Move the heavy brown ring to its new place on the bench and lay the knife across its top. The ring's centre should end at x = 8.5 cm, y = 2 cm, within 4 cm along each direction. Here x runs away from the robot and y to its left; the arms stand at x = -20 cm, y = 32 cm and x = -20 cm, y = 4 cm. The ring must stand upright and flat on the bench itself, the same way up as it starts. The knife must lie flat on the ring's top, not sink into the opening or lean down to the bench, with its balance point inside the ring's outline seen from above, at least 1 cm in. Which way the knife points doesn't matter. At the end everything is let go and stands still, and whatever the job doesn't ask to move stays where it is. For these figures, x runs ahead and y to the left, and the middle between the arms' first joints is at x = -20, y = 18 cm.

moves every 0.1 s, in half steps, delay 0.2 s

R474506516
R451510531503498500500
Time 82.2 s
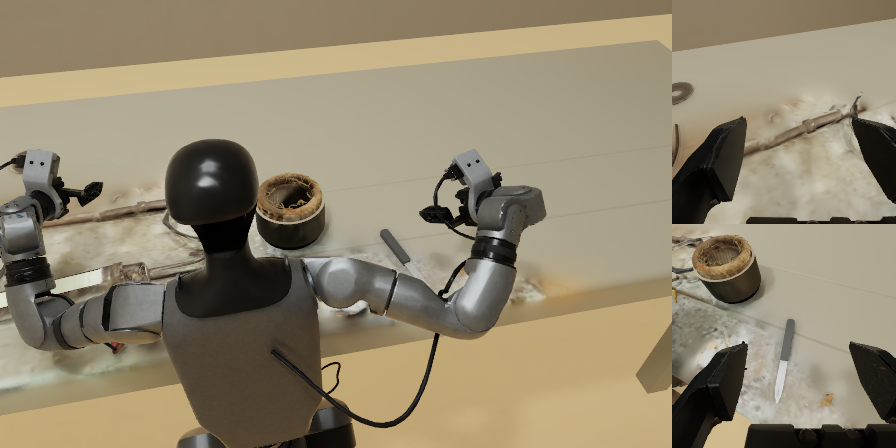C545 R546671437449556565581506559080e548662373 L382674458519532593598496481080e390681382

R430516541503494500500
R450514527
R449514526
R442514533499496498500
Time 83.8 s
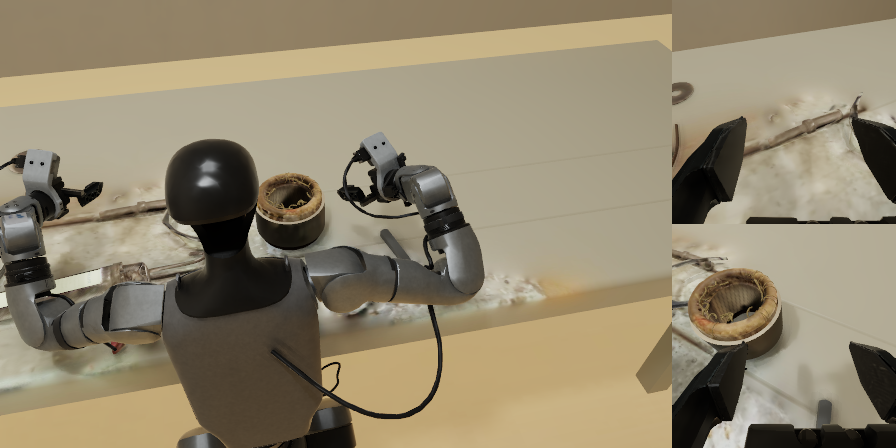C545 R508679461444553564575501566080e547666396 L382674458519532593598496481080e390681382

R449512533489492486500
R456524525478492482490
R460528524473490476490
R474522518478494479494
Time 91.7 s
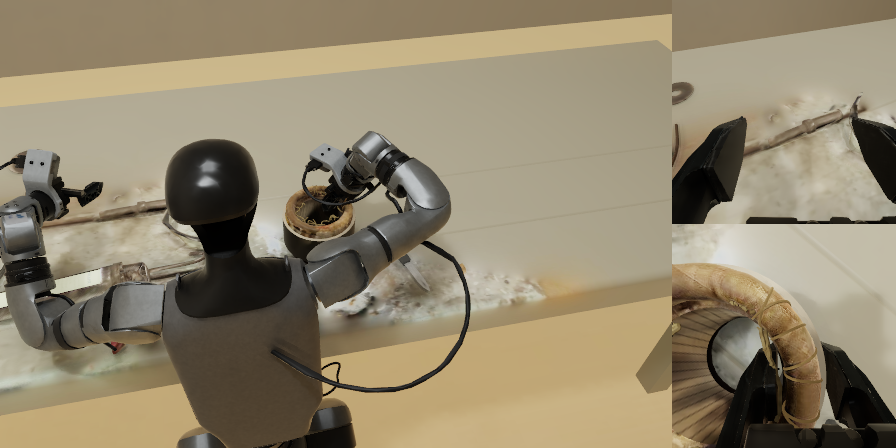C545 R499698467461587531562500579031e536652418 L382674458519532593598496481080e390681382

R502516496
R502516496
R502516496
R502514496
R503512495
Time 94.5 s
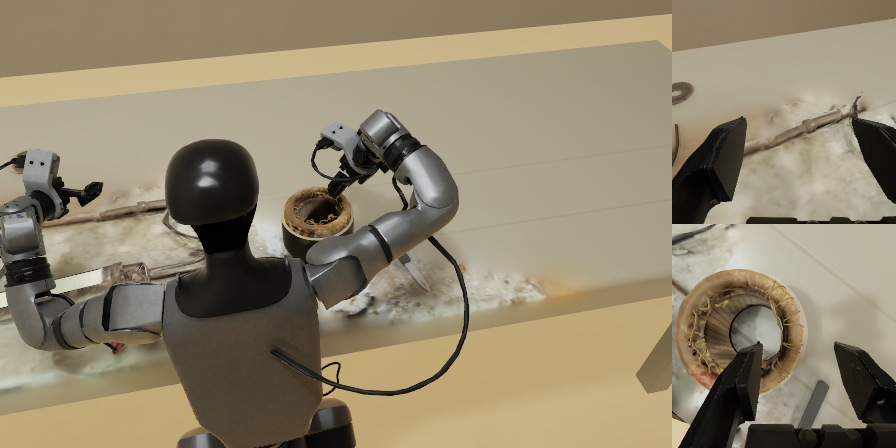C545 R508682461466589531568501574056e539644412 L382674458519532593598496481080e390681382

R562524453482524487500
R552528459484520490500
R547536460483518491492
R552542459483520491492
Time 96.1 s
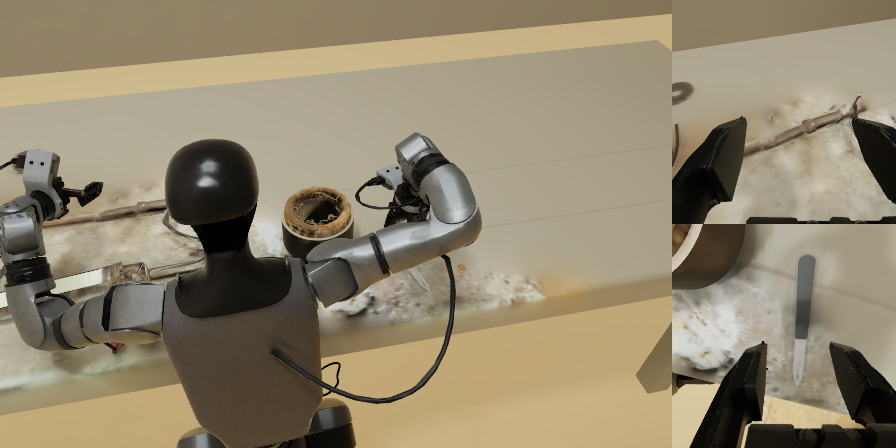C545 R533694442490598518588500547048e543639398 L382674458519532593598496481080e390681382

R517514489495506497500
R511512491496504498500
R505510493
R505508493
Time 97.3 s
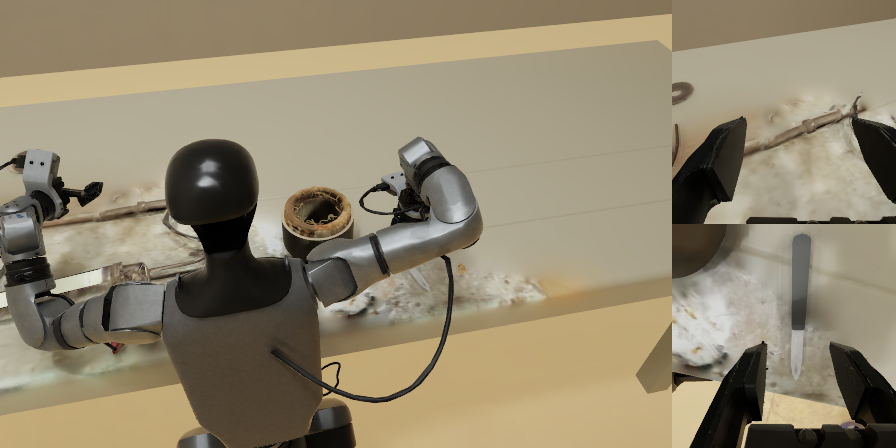C545 R535696440493599515589500545048e543639397 L382674458519532593598496481080e390681382

R501528507498502501493
R503554513498502501493
R501566514501502502495
R501562514
R499546511
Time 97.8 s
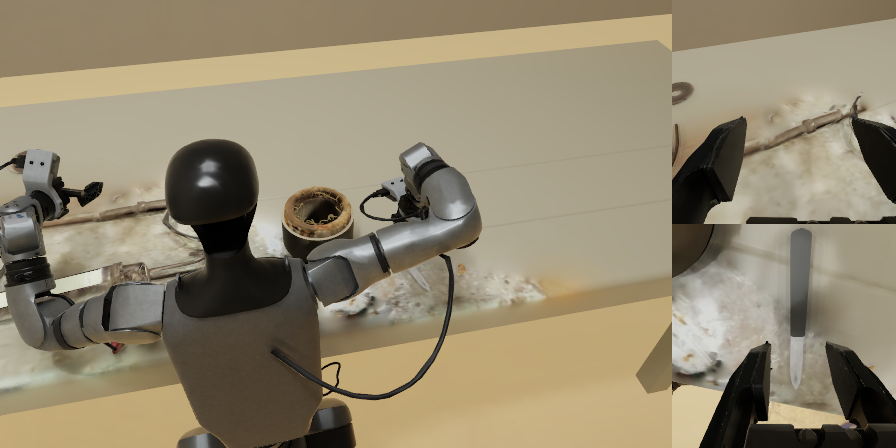C545 R536704441493599514590500544041e543641399 L382674458519532593598496481080e390681382

R497534510
R498522507
R498520504
R500510503
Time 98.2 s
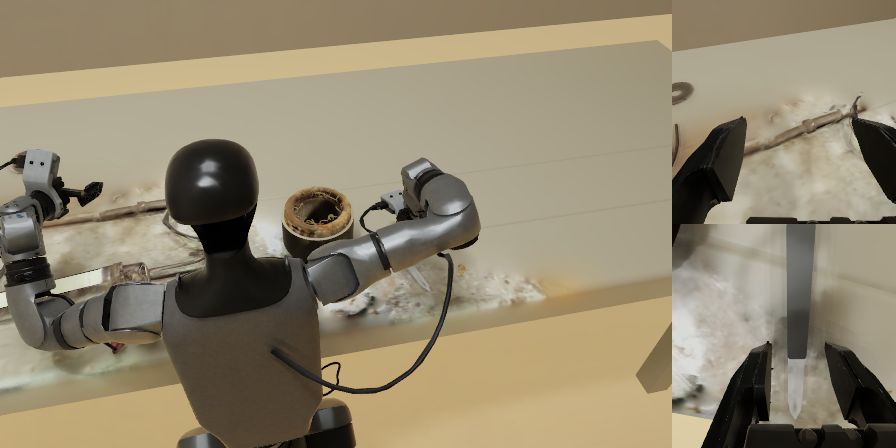C545 R535711443492599515590500544041e543643401 L382674458519532593598496481080e390681382

R498504501
R498500501500502500460
R497500500500502500460
R497500500500500500475
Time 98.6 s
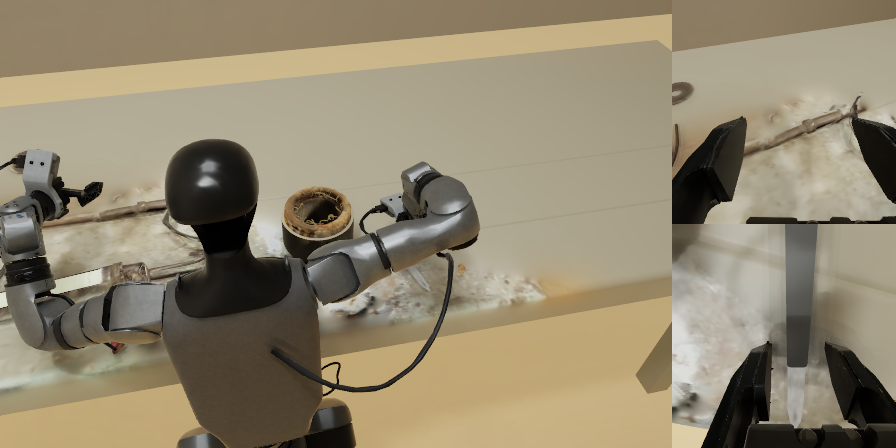C545 R535712443492599515590500544033e543644402 L382674458519532593598496481080e390681382

R499500498500500500485
R499500498500500500485
R500500500500500500485
R499480498
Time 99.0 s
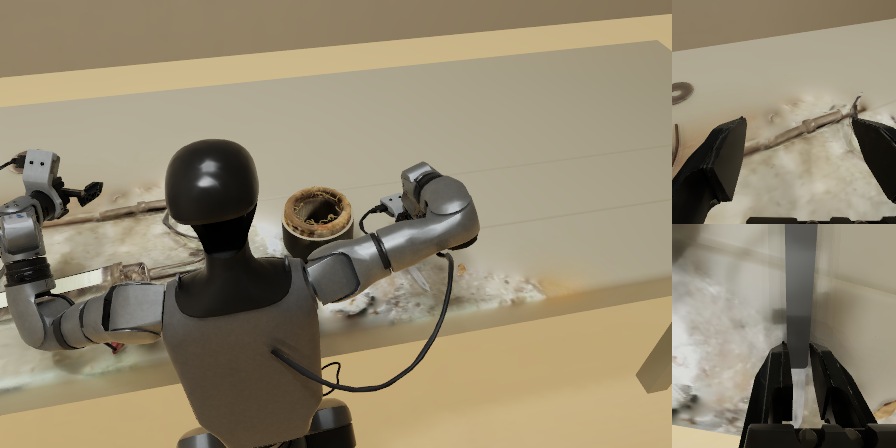C545 R535712443493598516590500543016e543644402 L382674458519532593598496481080e390681382

R500460500
R498444501
R502440503
R506460501
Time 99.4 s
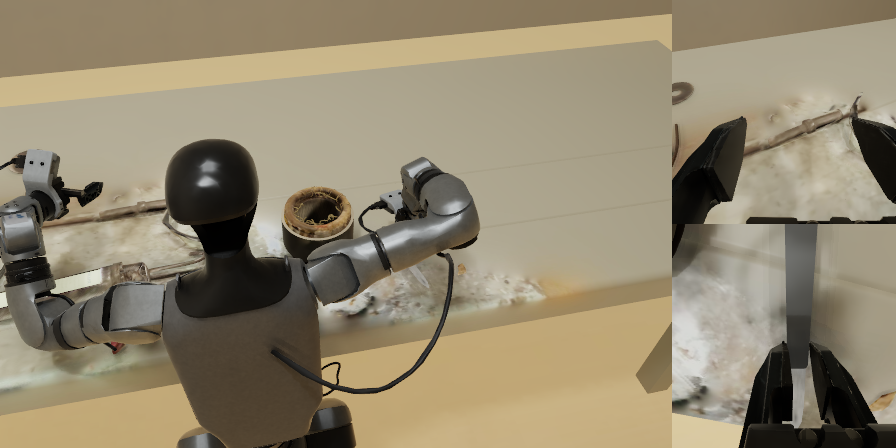C545 R535707443491598515590501543016e543643401 L382674458519532593598496481080e390681382

R506482501
R505494503
R504496505
R504496505
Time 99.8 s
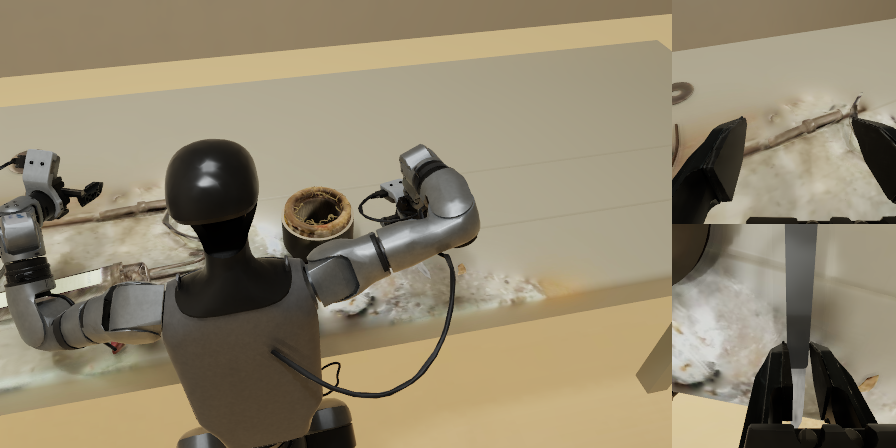C545 R535703442492599514590501543016e543641400 L382674458519532593598496481080e390681382

R504496505
R504496505
R502496503
hold
hold
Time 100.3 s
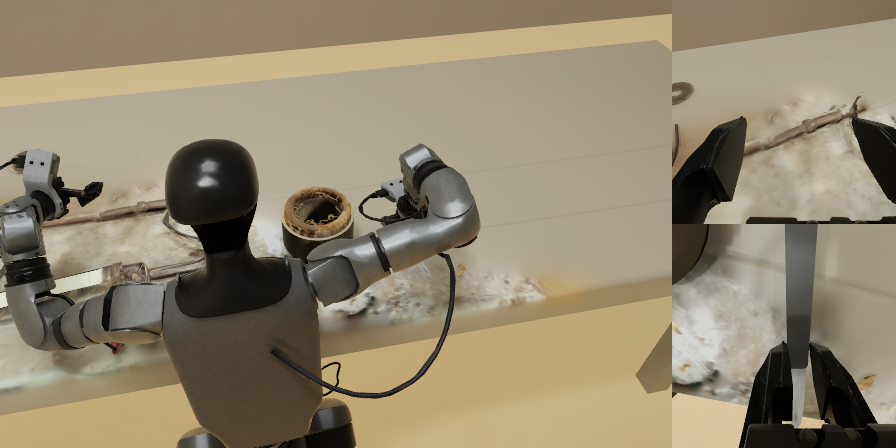C545 R535702443493599515590500543016e543641400 L382674458519532593598496481080e390681382

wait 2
R487456503500494500490
R472410507500488500490
R455392511499484498490
R443400509496482498490
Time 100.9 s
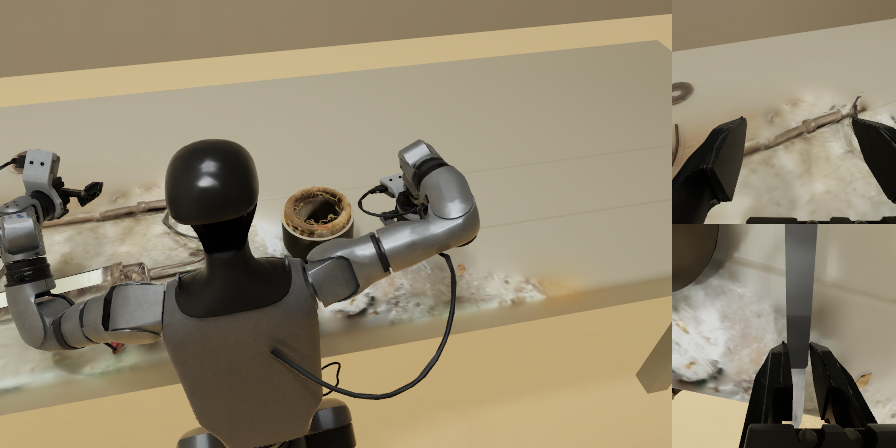C545 R533695444491598517589501546016e542640401 L382674458519532593598496481080e390681382

R443446502489476493490
R453508483473476486490
R473526486477482487490
R450508504492476496490e472474522
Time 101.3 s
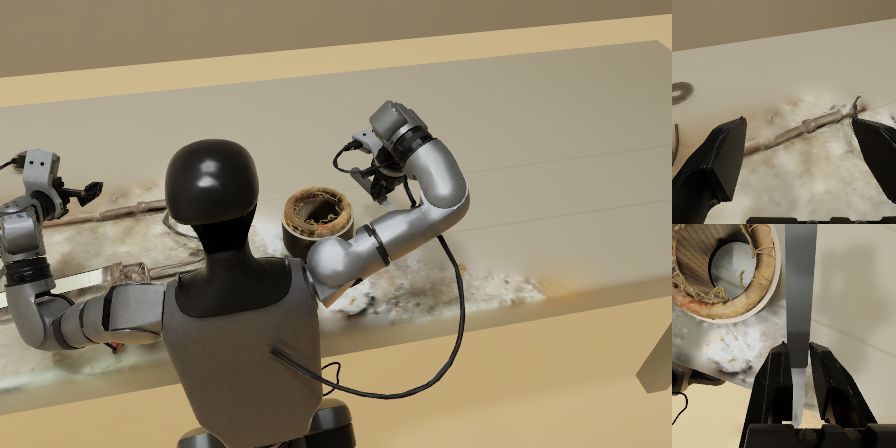C545 R521680448489598517580499560016e538634406 L382674458519532593598496481080e390681382

R434504514499470498490e464470526
R426504516497468500490
R429510513494472499490
R426504516497470500490
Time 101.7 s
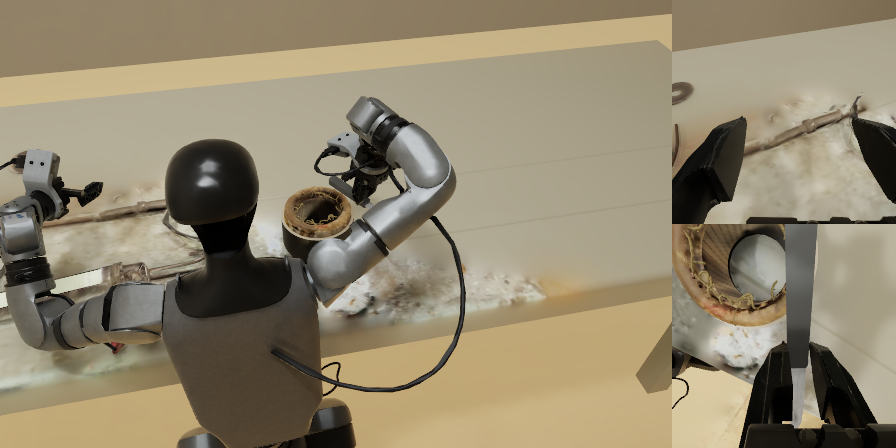C545 R511680450487598513569500573016e532630411 L382674458519532593598496481080e390681382

R427502517498470501490
R453500512501480502490
R462502510500484500490
R463504509500484500490
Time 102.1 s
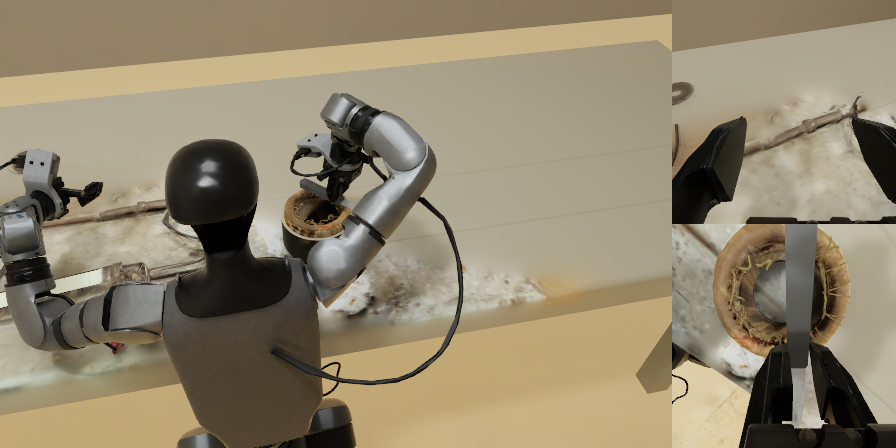C545 R500681452486599509556501583016e526628416 L382674458519532593598496481080e390681382

R462506510500482500490
R469504509502486499490
R481510508502490499490
R488514504
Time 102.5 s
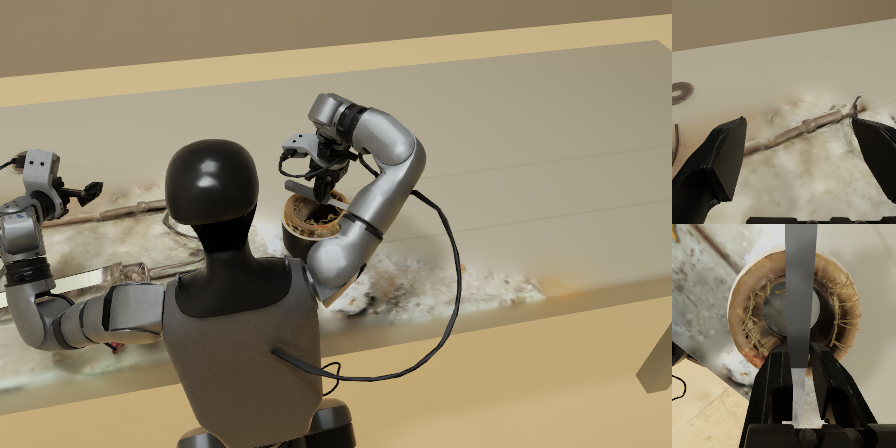C545 R495682454484598508549501587016e523628419 L382674458519532593598496481080e390681382

R492516503
R493514501
R492514499
R492514499e491494502
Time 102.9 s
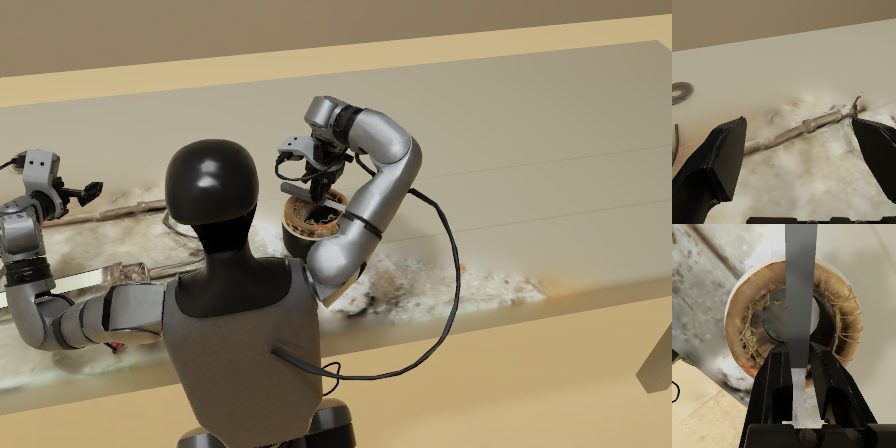C545 R494684455485598508548500588016e522628420 L382674458519532593598496481080e390681382

R492514499e491494502
R493512498
R495508497
R498504497
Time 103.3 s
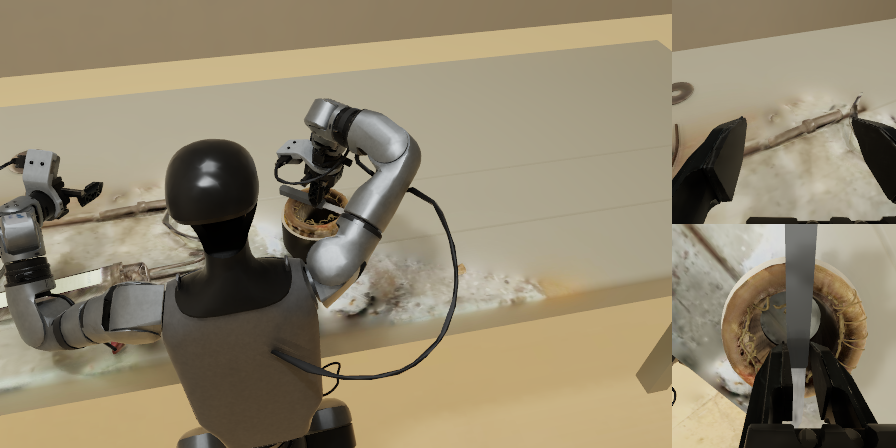C545 R493686455484598508547500588016e522628420 L382674458519532593598496481080e390681382

R498504497
R496504498
R496502498
hold
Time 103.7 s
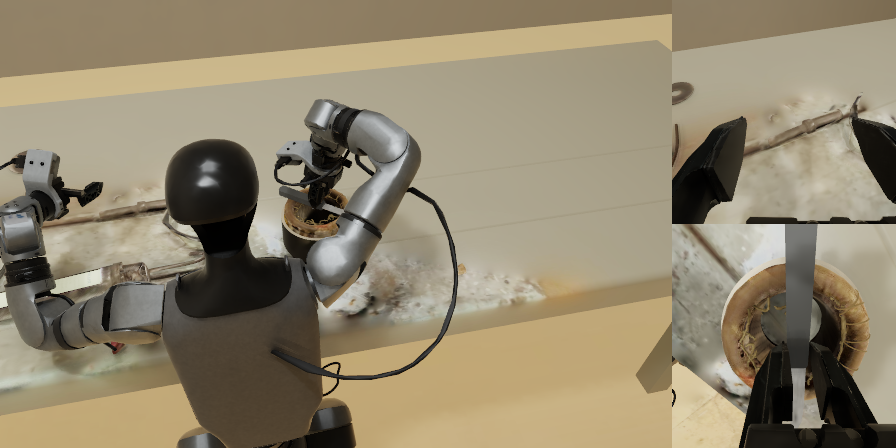C545 R493686455484598508547500588016e521628420 L382674458519532593598496481080e390681382

hold
hold
hold
hold
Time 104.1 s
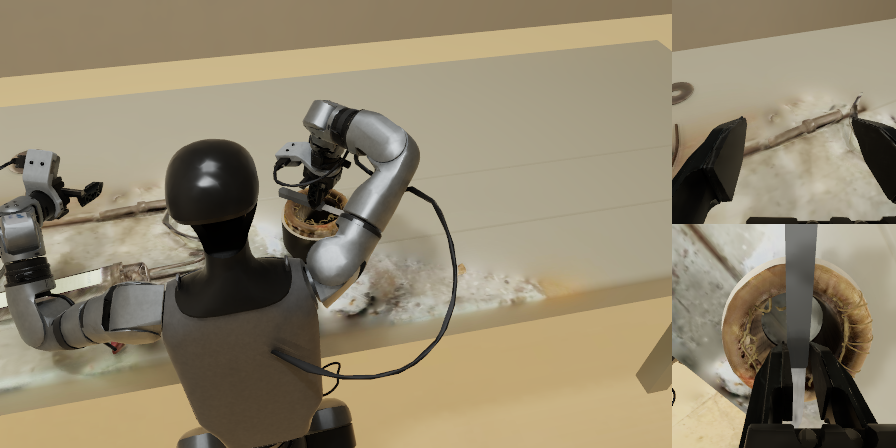C545 R493687454485599507547500588016e521628420 L382674458519532593598496481080e390681382

R500500500500500500525
R500498500500502500525
R500500500500500500519
hold
hold
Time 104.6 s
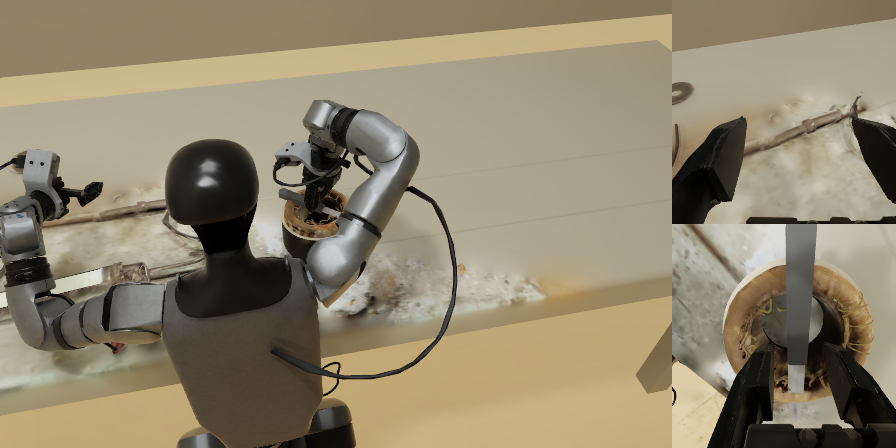C545 R492686454484598507547501588039e521628420 L382674458519532593598496481080e390681382

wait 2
R503474500
R503448500
R508422501
R513416497
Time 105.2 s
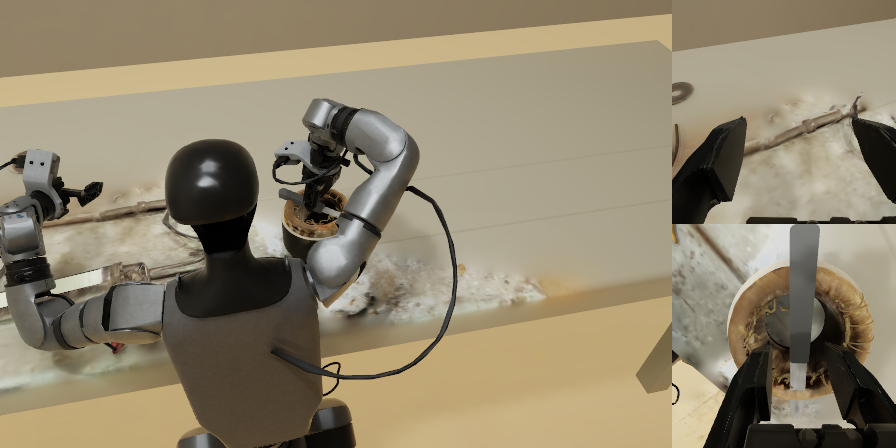C545 R492682454484598507546501589039e520626419 L382674458519532593598496481080e390681382

R514446499
R511478501
R508500501
R504500502
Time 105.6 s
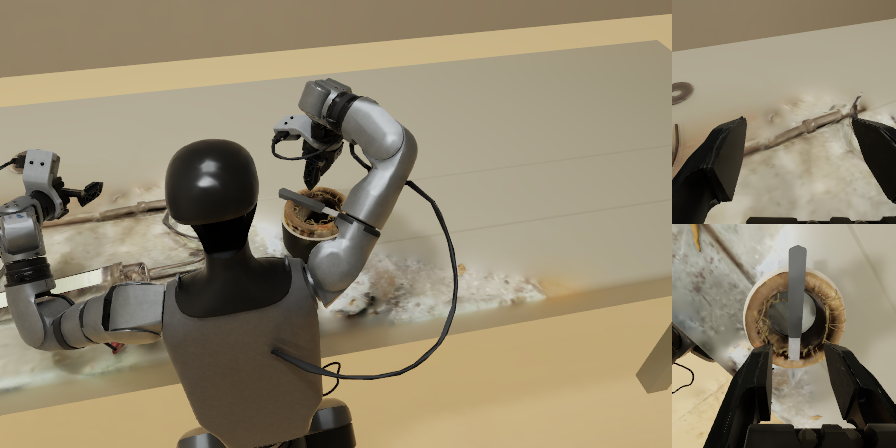C545 R493672454484598507546501589039e519622416 L382674458519532593598496481080e390681382

R504500502
R504500502
hold
hold
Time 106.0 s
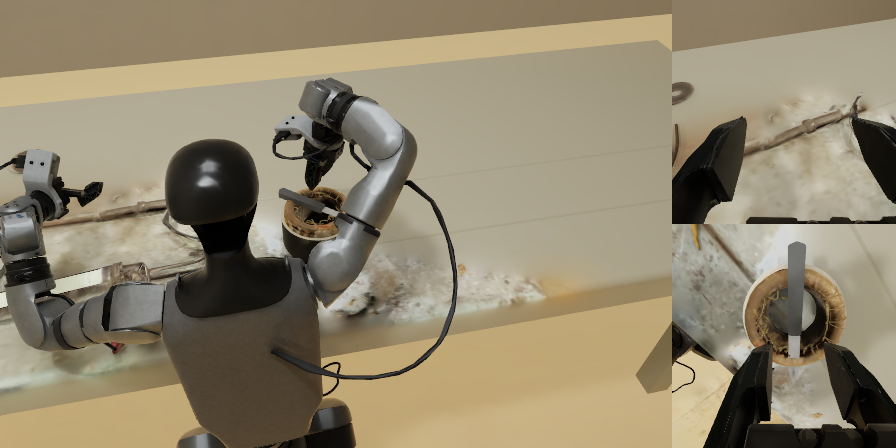C545 R493672454485599507546501589039e519622416 L382674458519532593598496481080e390681382

hold
hold
hold
hold
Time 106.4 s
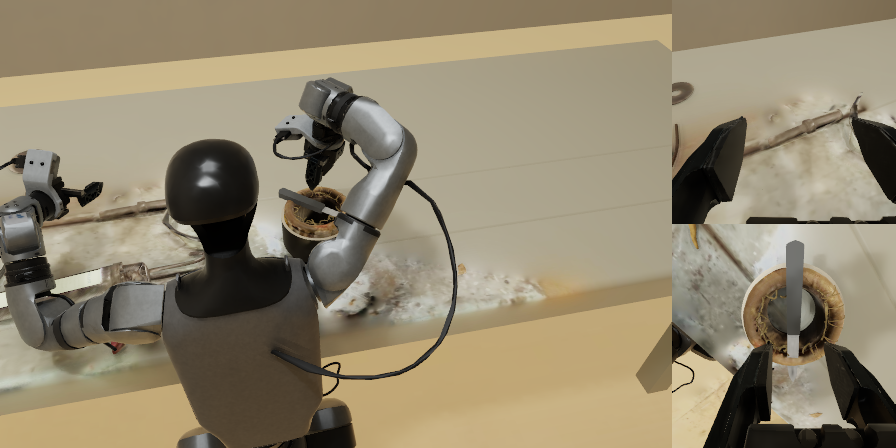C545 R494672454485599507546501589039e519622416 L382674458519532593598496481080e390681382

hold
hold
hold
hold
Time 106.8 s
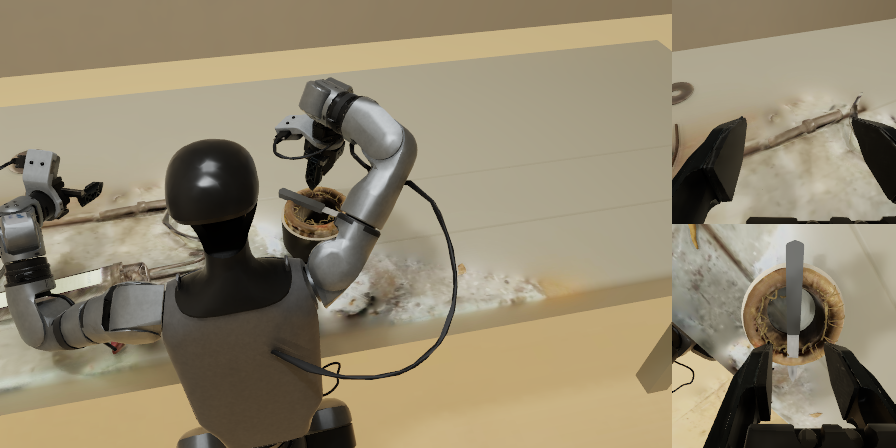C545 R494672454485599507546501589039e519622416 L382674458519532593598496481080e390681382

hold
hold
hold
hold
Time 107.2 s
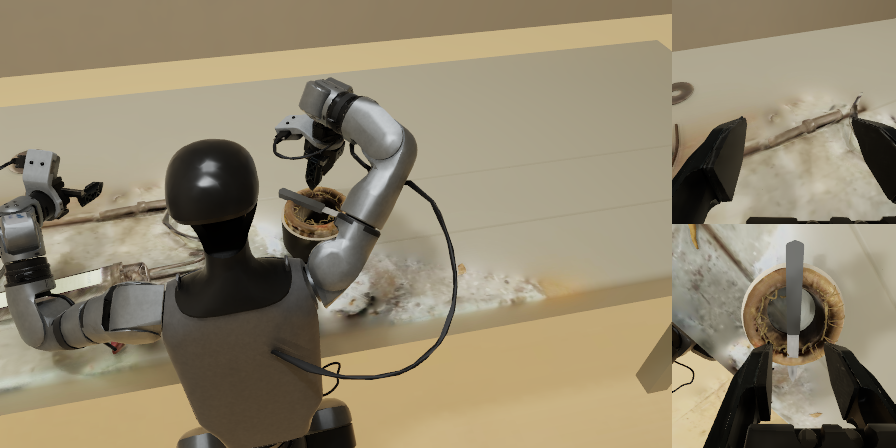C545 R494672454485599507546501589039e519622416 L382674458519532593598496481080e390681382

done
